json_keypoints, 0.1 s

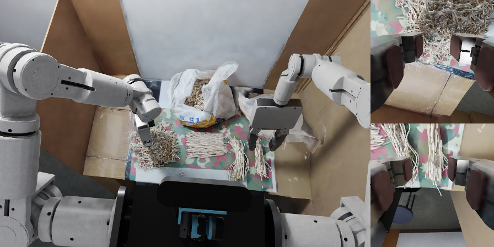R 359 -271 132, -23 -4 -97, 1 -100 4, 70. L 376 210 87, 0 0 -100, -95 -30 0, 56. Camera -27 34 1266, 38 1 -93, 8 -100 2
{"right": {"points": [386.4, -265.5, 248.3, 358.0, -225.7, 129.8, 359.3, -315.7, 133.5]}, "left": {"points": [376.3, 209.2, 207.4, 339.9, 198.2, 87.4, 412.3, 221.4, 87.4]}}

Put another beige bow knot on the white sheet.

{"right": {"points": [386.4, -265.4, 248.3, 358.0, -226.0, 129.8, 359.2, -315.5, 133.5]}, "left": {"points": [376.1, 209.4, 207.4, 342.5, 199.4, 87.4, 409.2, 220.7, 87.4]}}
